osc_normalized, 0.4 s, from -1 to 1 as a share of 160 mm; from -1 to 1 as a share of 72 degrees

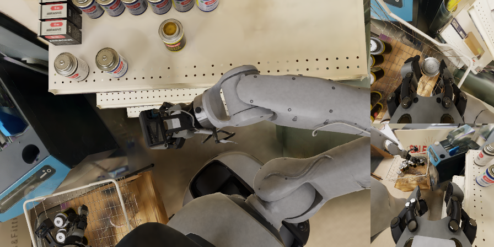R 319 -112 139, 41 81 -42, 87 -48 -8, 63. L 365 349 -185, 59 -25 -76, -1 -95 31, 44. Camera 204 -217 715, 13 5 -99, -70 -70 -13

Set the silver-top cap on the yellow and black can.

[0.008, -0.002, 0.013, 0.000, 0.000, 0.000, -0.03, 0.026, -0.274, 0.170, -0.137, 0.036, -0.020, 1.00]
